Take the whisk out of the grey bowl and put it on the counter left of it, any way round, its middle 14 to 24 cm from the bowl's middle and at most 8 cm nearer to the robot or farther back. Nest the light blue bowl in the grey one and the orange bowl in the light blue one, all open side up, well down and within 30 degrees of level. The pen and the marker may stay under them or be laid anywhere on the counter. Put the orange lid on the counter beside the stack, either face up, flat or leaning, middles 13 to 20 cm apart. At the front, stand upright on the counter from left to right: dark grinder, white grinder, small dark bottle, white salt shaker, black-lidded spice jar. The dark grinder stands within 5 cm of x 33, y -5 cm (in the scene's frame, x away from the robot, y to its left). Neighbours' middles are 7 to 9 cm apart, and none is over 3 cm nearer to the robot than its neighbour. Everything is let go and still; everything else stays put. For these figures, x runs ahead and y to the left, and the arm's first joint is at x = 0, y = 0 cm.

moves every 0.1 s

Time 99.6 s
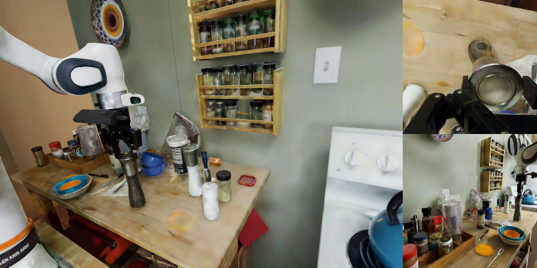C520 R432573406500600501407499537066e358463322

R503500498
R502500499
R500500499
R499501500
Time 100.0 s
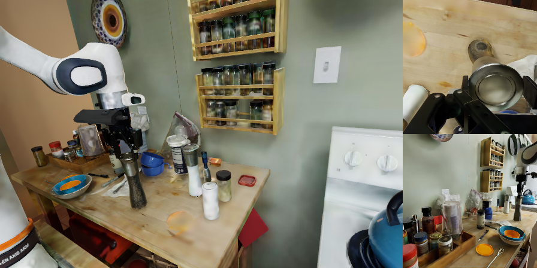C520 R433573406500600500407500537066e358463323

hold
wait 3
R498504499
R497508498
R497508499
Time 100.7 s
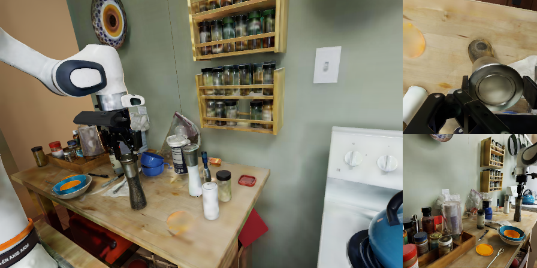C520 R432574405500600500407500538066e358463323

R498506499
R498504500499500500518
R498504500499500500518
R498504500499500500518
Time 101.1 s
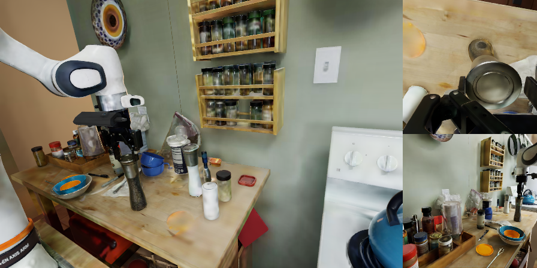C520 R432574406501600500407501538077e357463323

R498504499499500501511
R498505498
R498505498
R498505498
R498504498
R498504498
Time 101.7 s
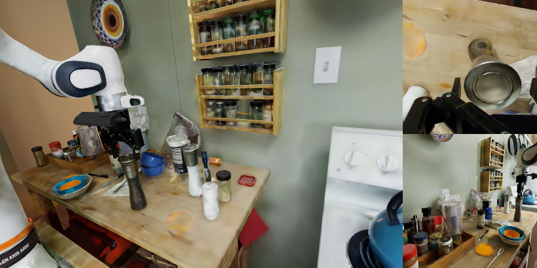C520 R432575406501600500407501538084e357463323

R498504499
R498503499
R498503499
R499483499500501501500
R499463499500502501500
R511447504500513501500
R523438508500524501500
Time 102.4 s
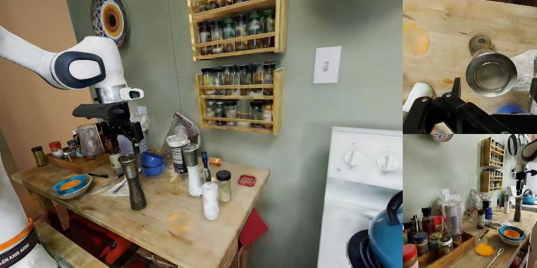C520 R434567407502600501410501545084e356464322

R541444513499536501500
R553455516499544502500
R559474518498547504500
R560490519497547506500
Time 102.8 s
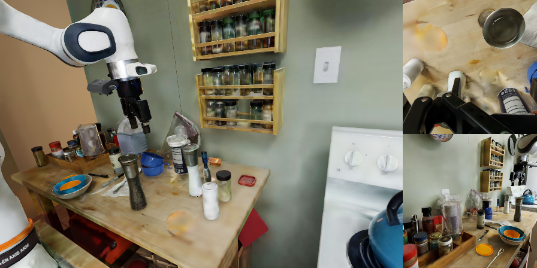C520 R447553410505600503433501575084e356462328

R560502520497547506500
R560508521498547506500
R563512522498546505500
R566515523499546504500
